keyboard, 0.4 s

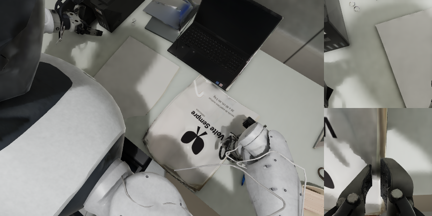R 266 753 63, 0 100 1, 72 1 -69, 9. L -275 634 574, 65 57 50, 61 -1 -79, 120. Camera 843, 0 95 31, 100 0 0

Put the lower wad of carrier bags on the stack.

R> d4 f30 s3 x9
